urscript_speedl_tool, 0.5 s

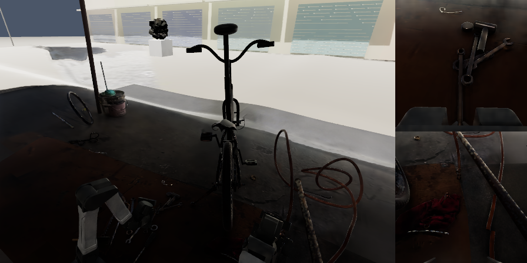R 240 716 457, 42 70 58, 82 -1 -58, 73. L -266 975 814, 16 62 77, 97 4 -23, 6. Camera 1010, 0 45 90, 100 0 0

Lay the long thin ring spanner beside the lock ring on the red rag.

speedl(in_tool([0.000, 0.000, 0.000, 0.00, 0.00, 0.00]), a=5) # right
rq_move(2) # right
speedl(in_tool([-0.001, 0.001, 0.000, 0.00, 0.00, -0.01]), a=5) # left
rq_move(255) # left
